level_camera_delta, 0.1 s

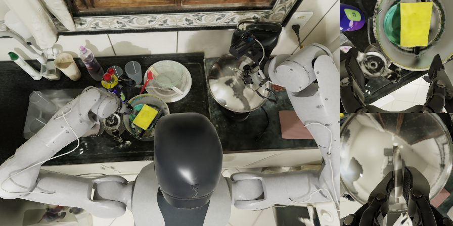R 249 647 380, -24 87 44, 79 -9 60, 13. L -198 886 361, 19 93 31, 86 0 -51, 96. Camera 1105, -1 94 35, 100 1 0

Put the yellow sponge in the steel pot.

R500500500500500500487 L457460487504497498499
